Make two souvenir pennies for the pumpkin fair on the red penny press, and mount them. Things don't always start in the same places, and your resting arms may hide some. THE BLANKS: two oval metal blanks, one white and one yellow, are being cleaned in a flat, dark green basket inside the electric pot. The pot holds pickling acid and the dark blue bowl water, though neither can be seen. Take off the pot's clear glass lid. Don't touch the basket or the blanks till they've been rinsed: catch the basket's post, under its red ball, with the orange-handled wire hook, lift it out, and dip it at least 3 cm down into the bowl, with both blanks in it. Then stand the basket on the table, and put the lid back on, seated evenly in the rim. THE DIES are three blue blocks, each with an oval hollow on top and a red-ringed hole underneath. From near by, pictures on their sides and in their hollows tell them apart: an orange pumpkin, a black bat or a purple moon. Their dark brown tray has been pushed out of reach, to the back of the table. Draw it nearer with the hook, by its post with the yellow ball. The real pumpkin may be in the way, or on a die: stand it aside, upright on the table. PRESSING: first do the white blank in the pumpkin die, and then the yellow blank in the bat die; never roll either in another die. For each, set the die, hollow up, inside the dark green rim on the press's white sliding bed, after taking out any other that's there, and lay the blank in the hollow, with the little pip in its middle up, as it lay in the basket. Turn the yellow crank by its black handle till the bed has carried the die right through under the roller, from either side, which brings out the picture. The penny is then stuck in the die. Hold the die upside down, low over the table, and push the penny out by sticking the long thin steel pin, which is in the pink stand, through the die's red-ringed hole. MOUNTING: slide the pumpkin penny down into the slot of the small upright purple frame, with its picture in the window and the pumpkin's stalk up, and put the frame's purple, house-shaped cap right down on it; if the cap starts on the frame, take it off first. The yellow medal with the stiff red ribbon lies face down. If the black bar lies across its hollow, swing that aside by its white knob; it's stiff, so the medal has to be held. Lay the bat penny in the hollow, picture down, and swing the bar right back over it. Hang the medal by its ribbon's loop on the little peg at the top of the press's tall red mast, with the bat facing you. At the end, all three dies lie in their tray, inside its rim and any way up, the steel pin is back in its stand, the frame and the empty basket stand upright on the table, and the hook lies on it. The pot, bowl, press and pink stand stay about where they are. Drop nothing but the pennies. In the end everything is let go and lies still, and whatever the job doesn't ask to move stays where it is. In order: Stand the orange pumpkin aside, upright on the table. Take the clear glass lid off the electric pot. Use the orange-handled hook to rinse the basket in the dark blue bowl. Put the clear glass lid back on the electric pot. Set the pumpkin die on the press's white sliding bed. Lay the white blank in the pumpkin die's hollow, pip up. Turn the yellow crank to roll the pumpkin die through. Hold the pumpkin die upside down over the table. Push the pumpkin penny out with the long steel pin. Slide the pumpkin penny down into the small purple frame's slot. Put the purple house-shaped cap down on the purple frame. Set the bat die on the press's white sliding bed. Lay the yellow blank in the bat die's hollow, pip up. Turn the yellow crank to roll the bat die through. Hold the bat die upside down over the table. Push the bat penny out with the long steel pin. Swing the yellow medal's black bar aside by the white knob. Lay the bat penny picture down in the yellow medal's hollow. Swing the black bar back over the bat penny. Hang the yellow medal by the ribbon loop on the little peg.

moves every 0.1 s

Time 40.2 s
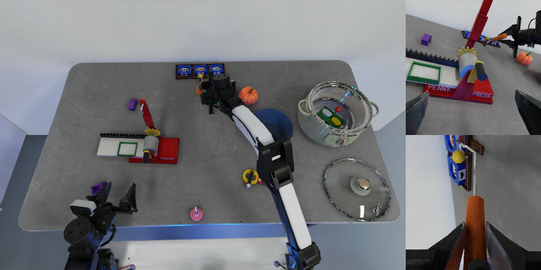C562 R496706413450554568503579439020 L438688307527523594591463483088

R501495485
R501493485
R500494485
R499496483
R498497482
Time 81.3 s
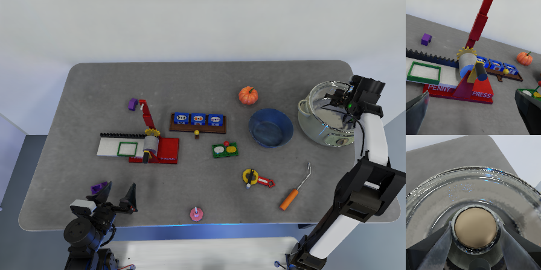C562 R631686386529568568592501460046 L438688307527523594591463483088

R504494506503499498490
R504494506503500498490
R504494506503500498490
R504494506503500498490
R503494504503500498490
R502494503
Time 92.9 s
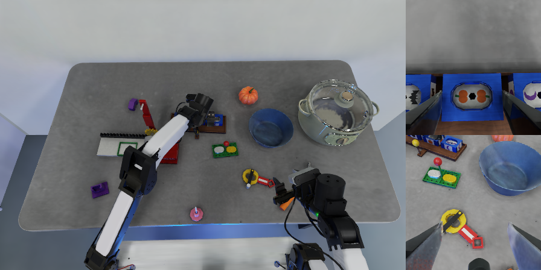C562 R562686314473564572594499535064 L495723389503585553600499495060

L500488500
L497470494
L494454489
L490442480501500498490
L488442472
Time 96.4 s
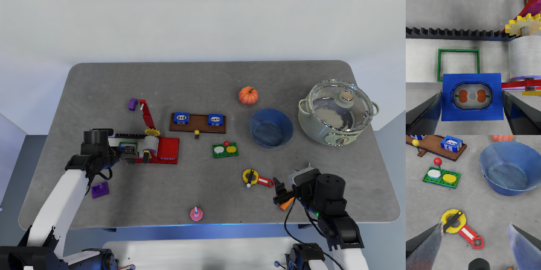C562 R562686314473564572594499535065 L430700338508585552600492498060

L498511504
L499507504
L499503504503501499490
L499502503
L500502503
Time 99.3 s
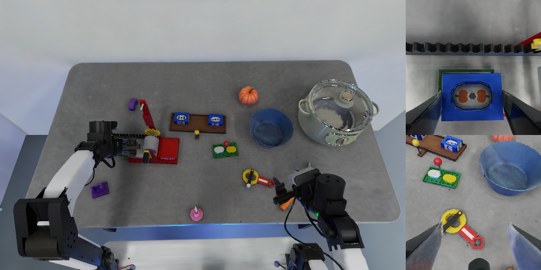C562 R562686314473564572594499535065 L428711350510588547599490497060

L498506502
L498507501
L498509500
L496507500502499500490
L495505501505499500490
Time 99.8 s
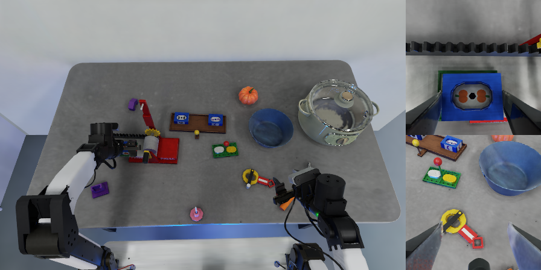C562 R562686314473564572594499535065 L427713351510586549599491497060

L496503501504499500490
L497502500502500500490
L498501500501500500514
L498500500501500500510
L499500500500499500508
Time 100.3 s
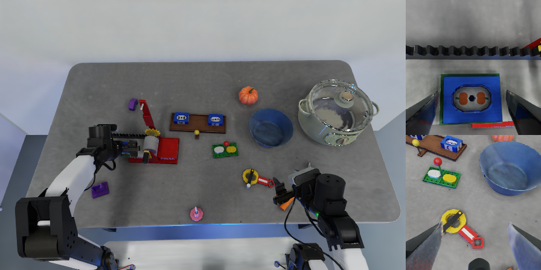C562 R562686314473564572594499535065 L427713351510584553599491496069

L498502498
L499503498
L499503498
L499496499
L499489499
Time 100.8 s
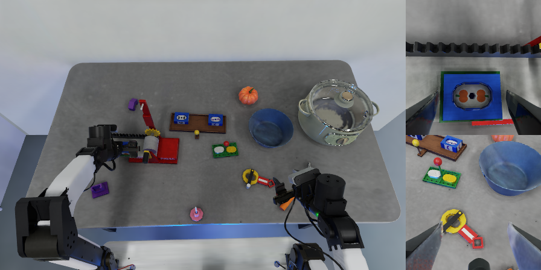C562 R562686314473564572594499535065 L427713351510585552599490497069

L499479500
L500473500
L500482499
L500494499
hold
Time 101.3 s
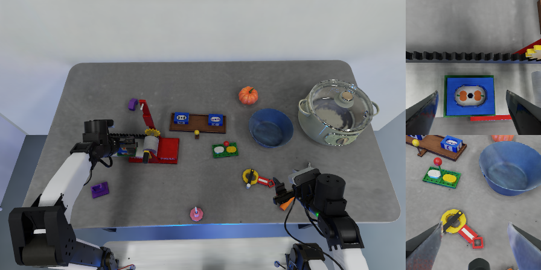C562 R562686314473564572594499535065 L427706351510585552599490497069

hold
hold
L509484489500508501464
L519469478500516502464
L527460472500522502477
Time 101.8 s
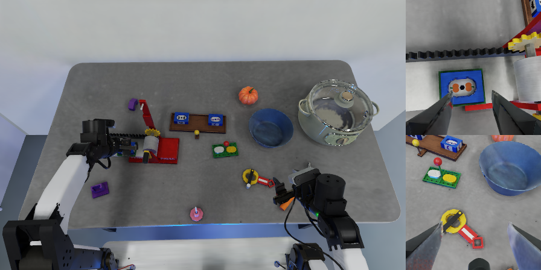C562 R562686314473564572594499535065 L431698346514585551599492486037

L529463470499523502494
L532471471499523502500
L535475475499523503500
L538483482499522503500
L538489488499521502500
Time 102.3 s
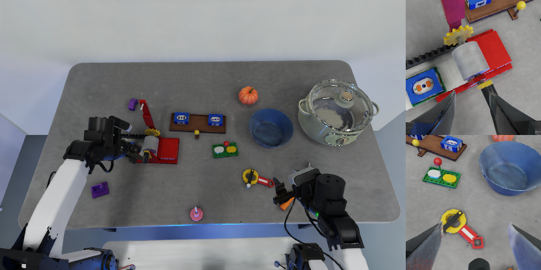C562 R562686314473564572594499535065 L447686337527586543589496454034

L529494492499515501500
L530499496499514501500
L535501499500515501500
L535503500500515501500
L535503501501515501500
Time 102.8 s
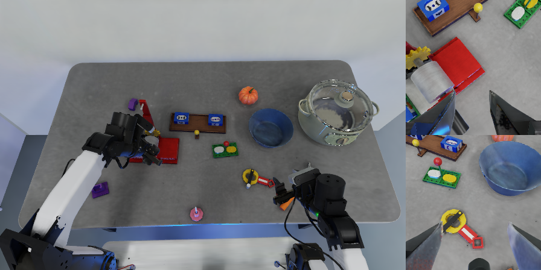C562 R562686314473564572594499535065 L462686336534587535576496435034

L537505503501515501500
L535505503501515501500
L534507505501515501500
L536509507501516501500
L534510506500515501500
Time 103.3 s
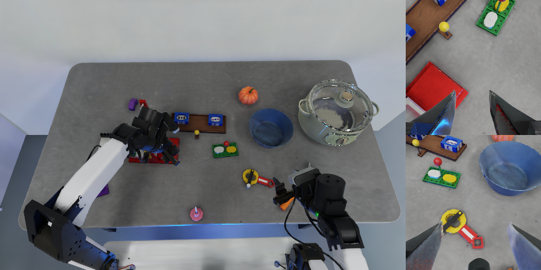C562 R562686314473564572594499535065 L478690339539588526559498419034

L533512507500515500500
L533514508501516500500
L531515507500515501500
L530515509501516501500
L530518510500516501500
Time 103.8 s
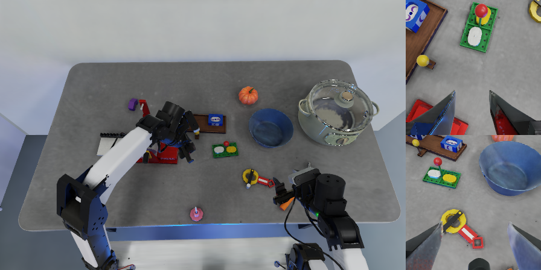C562 R562686314473564572594499535065 L492697344541589518540500408034

L528520508499516501500
L529521508499516501500
L529520508499516500500
L527520507499515500500
L517513502499511500500
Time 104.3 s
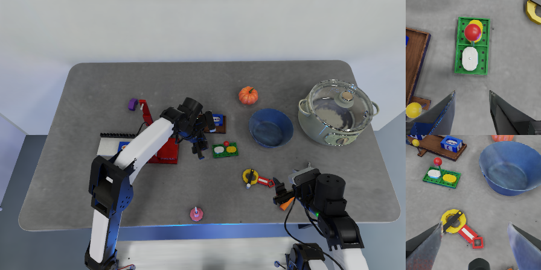C562 R562686314473564572594499535065 L504707350542590509520500402034

L514510501499509500500
L514509502499508500500
L514511501498508501500
L512510500498507501500
L509508499498506500500
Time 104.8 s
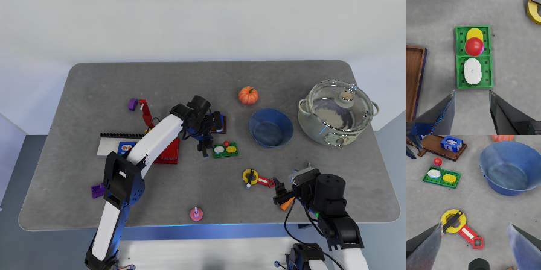C562 R562686314473564572594499535065 L509710353542591505510501400034

L508507498498506500500
L508507498498505500500
L508507498498505500500
L508507498498505500500
L506506497498504499500
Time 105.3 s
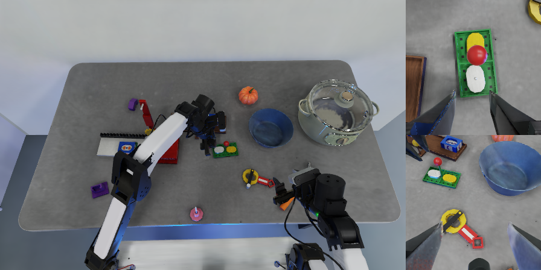C562 R562686314473564572594499535065 L512712354541591502505500400034

L504505496498503499500
L503503496
L503503496
L503502496
L502502496
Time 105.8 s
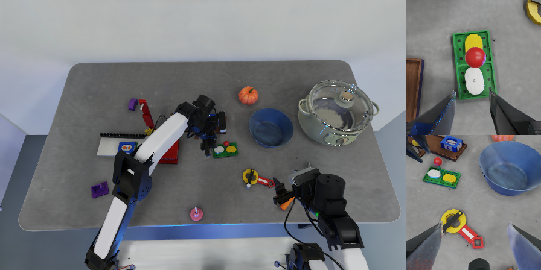C562 R562686314473564572594499535065 L512713354542591501503500400034

L502502497
L501501498
hold
hold
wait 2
L503511500500493500500
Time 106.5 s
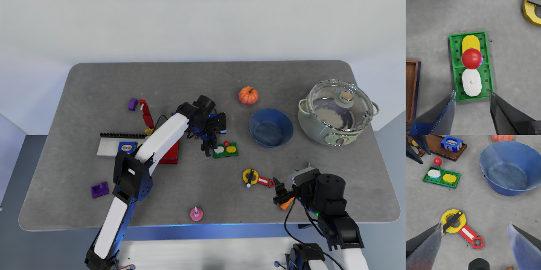C562 R562686314473564572594499535065 L513714353542591500503498400034

L505519500500488500500
L505515502501489500500
L505508506503490500500
L504507507503491500500
L503505505502493500500
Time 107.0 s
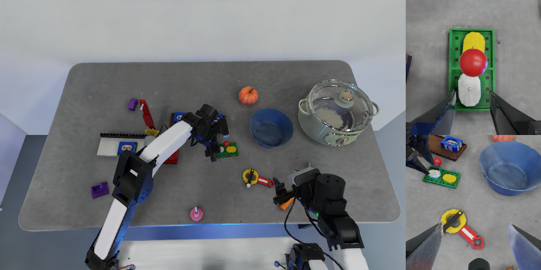C562 R562686314473564572594499535065 L515722352541591505516498401034

L503503504502496500500
L502503504
L502506503
L501508502
L500507502
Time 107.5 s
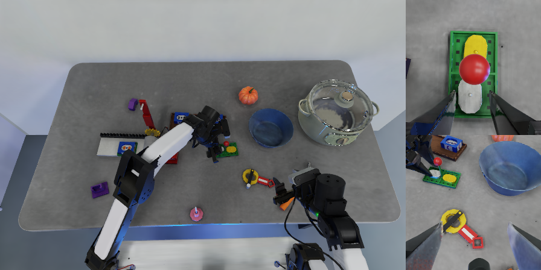C562 R562686314473564572594499535065 L516724353542591506517499401034

L500507502
L500508503
L499510502
L499507502
L499503503500499500466
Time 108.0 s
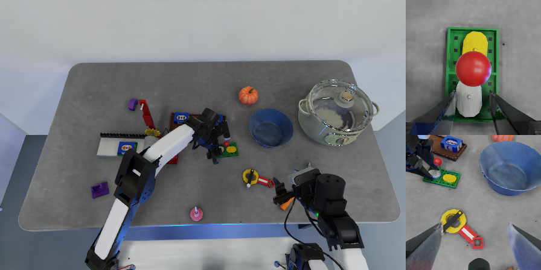C562 R562686314473564572594499535065 L516726352541591506517499401030

L499502503501499500466
L499501503501499500475
L499501503500498500475
L498501503500498500475
L498501502
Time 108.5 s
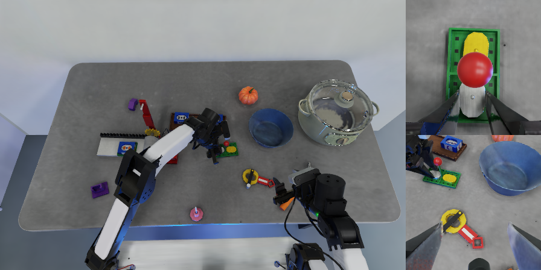C562 R562686314473564572594499535065 L516726353542591507518499402025

L499501502
L499501502
L498501501
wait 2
L499493500
L499485500
L493477500
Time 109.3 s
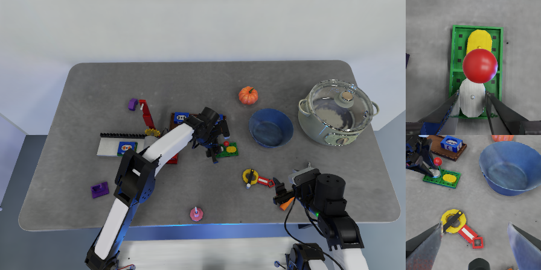C562 R562686314473564572594499535065 L515725353540591507519499402025

L490469499
L475465491501502499490
L465463481501504499490
L466468477500504499490
L472473478500504498490
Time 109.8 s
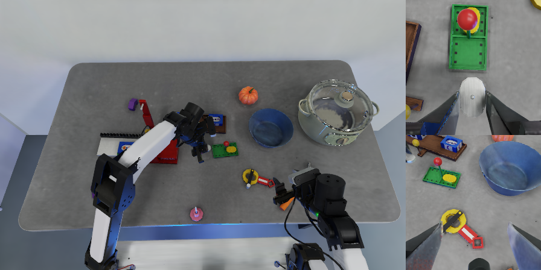C562 R562686314473564572594499535065 L501712348539592508519500402025

L475478477499504498490
L486484485499504498490
L486483486500504498490
L480481482500504498490
L473475480500504498490
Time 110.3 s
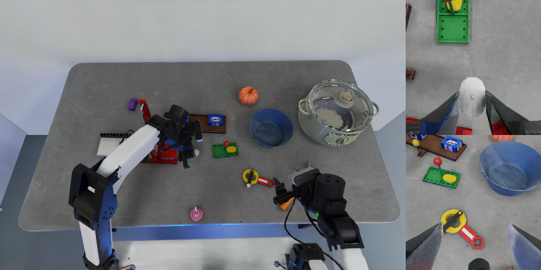C562 R562686314473564572594499535065 L490705340539592506516500401025

L485481487500503497490
L484484486499504498490
L479482484499504498490
L471476483500504498490
L484482487500503498490
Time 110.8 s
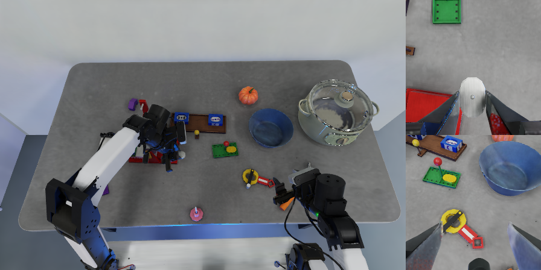C562 R562686314473564572594499535065 L479698335540592506514500401025

L483484487499504498490
L478482486499504498490
L470477485500504498490
L483483488500504498490
L483485487499504498490
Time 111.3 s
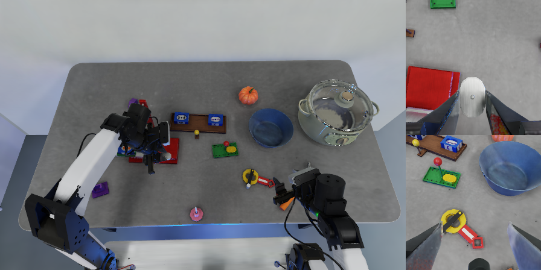C562 R562686314473564572594499535065 L468692331539592505511500401025

L478482486499504497490
L470477485500504498490
L484483488499504498490
L483485491500504498490
L476485493500505497490
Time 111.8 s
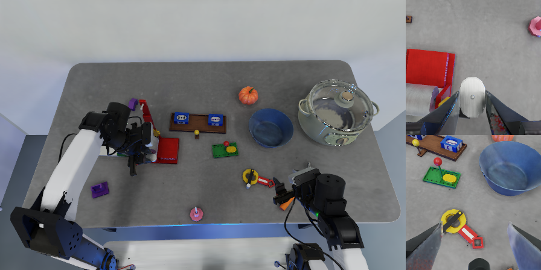C562 R562686314473564572594499535065 L456686328539592503509500400025

L476486494500504497490
L477491498500505497490
L474497504500505497490
L483498503500504498490
L488504507500505498490
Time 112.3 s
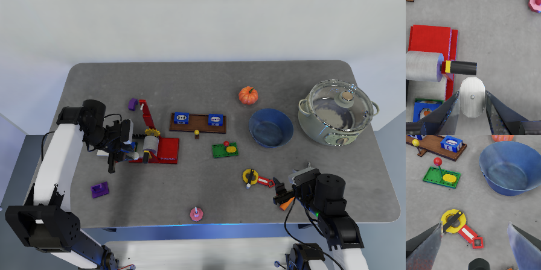C562 R562686314473564572594499535065 L443686330540592501505499400025

L486509514501505497490
L486510514501504497490
L490511517501504497490
L492514521502504497490
L489519524501504498490
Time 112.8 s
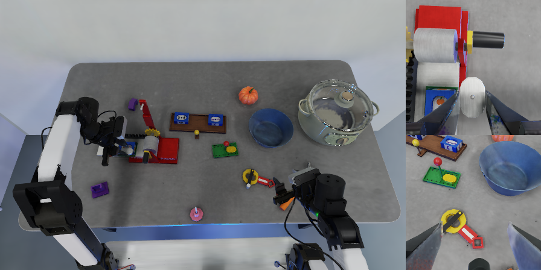C562 R562686314473564572594499535065 L434695338540592499501499400025

L495509515501503498490
L496508514501503498490
L495510516501503498490
L493513517501502498490
L496510514501502498490
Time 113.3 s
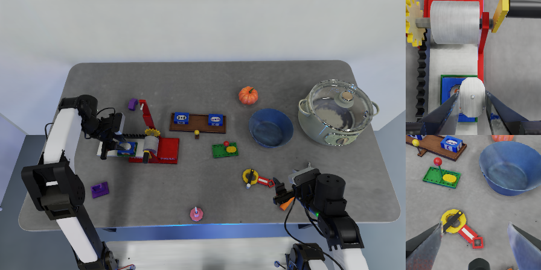C562 R562686314473564572594499535065 L429702346540592499499499400025

L498505511501502498490
L501505507501502498490
L502504504
L504504503
L504504502
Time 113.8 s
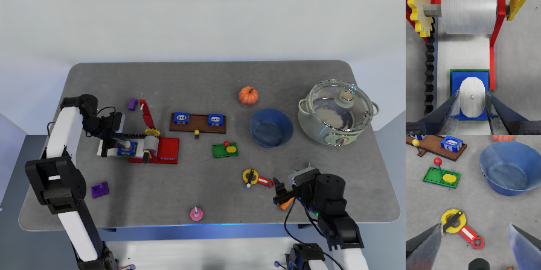C562 R562686314473564572594499535065 L428706350540592499498500400025

L504504501
L504504501
L504504501
L504502500
L504499499
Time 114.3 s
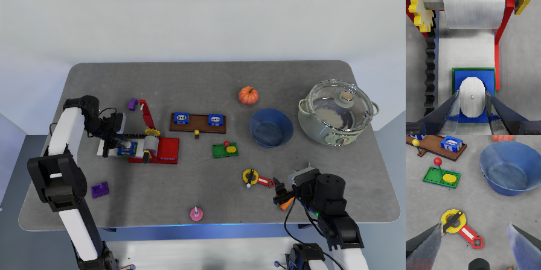C562 R562686314473564572594499535065 L428709351540592499498500400025

L504497498
L504497498
L504497498
L504497498
L504498498
L502498499
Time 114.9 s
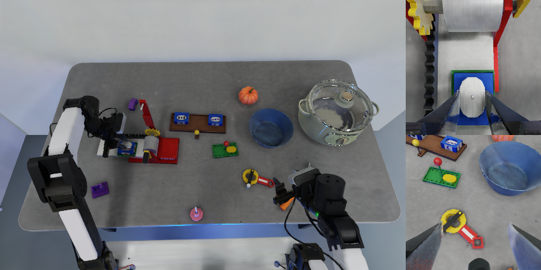C562 R562686314473564572594499535065 L428709350541591499498500400025

L502498499
hold
hold
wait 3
L499502500
L497503500
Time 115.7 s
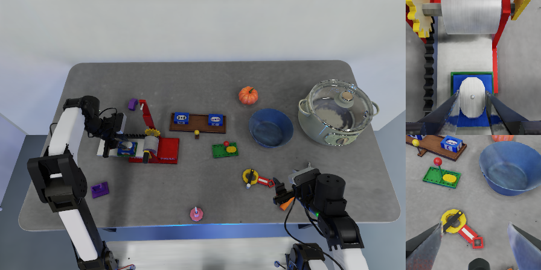C562 R562686314473564572594499535065 L429709350542591499497500400025

L496504500500501500490
L495505501
L495506501
L496507501
L497507501
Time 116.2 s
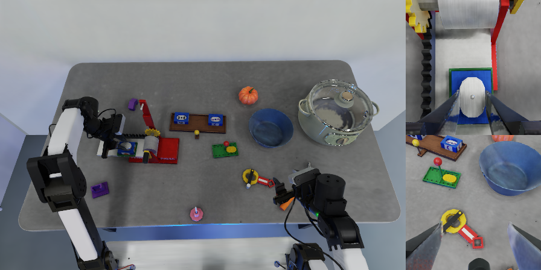C562 R562686314473564572594499535065 L428710350542591498496500400025

L498507501
L498508501
L498508502
L498506502
L498504502
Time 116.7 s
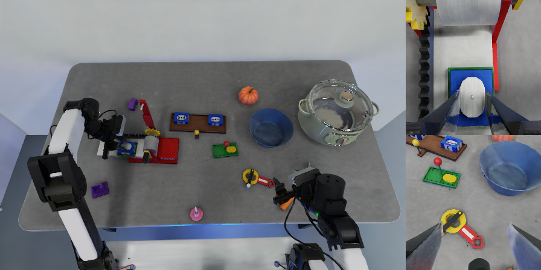C562 R562686314473564572594499535065 L428712350542591498496500400025

L498504501500500500514
L498504501500500500512
L499502501500500500510
hold
hold
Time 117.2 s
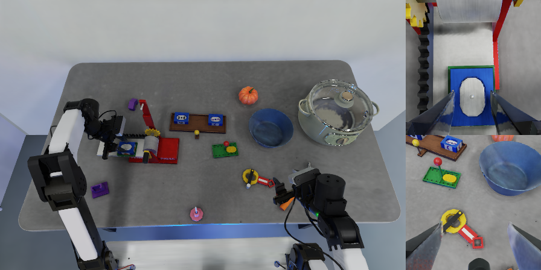C562 R562686314473564572594499535065 L427713350542591498496500400036

hold
L500485500
L500470500
L500475498
L500488496
L500498497
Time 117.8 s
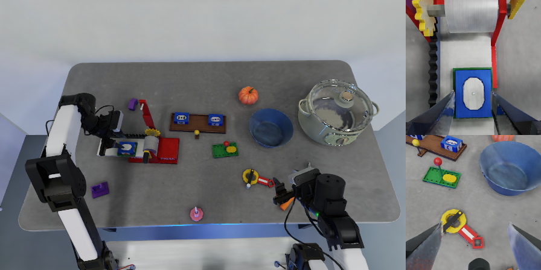C562 R562686314473564572594499535065 L427705350542591499496500400036

hold
hold
hold
hold
hold
hold
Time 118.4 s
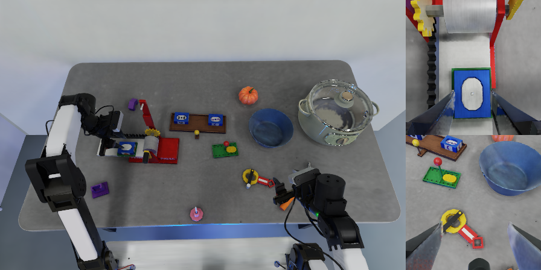C562 R562686314473564572594499535065 L427705350542591498496500400036

R487498508501496502471 L502495498501495499500
R473496515503492504471 L504491496502490498500
R467493521504490505482 L506489496502487496500
R479494515504494503500 L504494499502490497500
R479493515504494504500 L504495498502490497500
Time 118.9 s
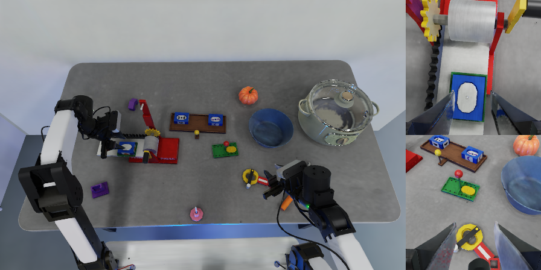C562 R551685319462561570588502547037 L429702348544589506508502400036

R472492517504492504500 L505493497502488497500
R466492520504490505500 L506489497503486496500
R477492515504493504500 L505493500502490497500
R477491515504493505500 L505493500502490497500
R471491517504491505500 L506493498502489497500
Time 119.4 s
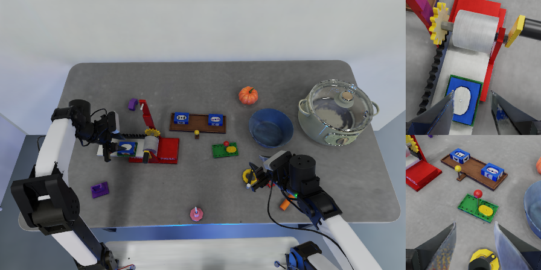C562 R539684326450556566581505558037 L431698346546588515525504403036

R464490520505489506500 L507489497503487497500
R476492513504492504500 L506493500503491497500
R476491514505492504500 L505493499502490497500
R471492517505491505500 L506493498502488497500
R465491519505489505500 L507489497503487496500
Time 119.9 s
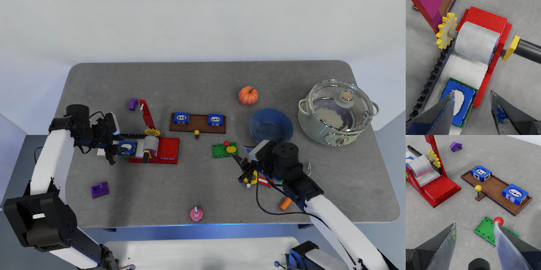C562 R525682333437549560572508569037 L433694343545585526540506409036

R476491513504492504500 L505493500503491497500
R476492513504492504500 L505493500503490497500
R470493516504490504500 L506491499503488497500
R464492519505488505500 L506488498503487497500
R476493512504492504500 L503493500502490498500
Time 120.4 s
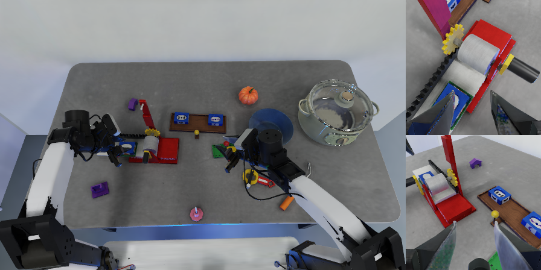C562 R512680340426542552561509579037 L436690341544582536555507416036

R477493512504492504500 L503495500502490498500
R471493516504490504500 L504494499503488498500
R465493518504488505500 L505490498504486498500
R476495511503491503500 L503493500503490498500
R476495511503492503500 L503495500503490498500
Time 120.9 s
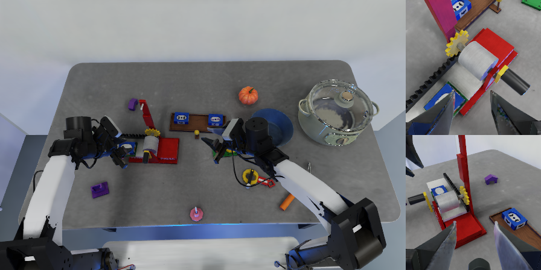C562 R500677346417535544549508587037 L438687339541580545567507426036

R471494515504490504500 L504496498503488498500
R465495517504488505500 L505493498504486497500
R477497511503492503500 L502494501504489498500
R476497511503492503500 L502495501504489498500
R471495515504490504500 L504496499504488498500
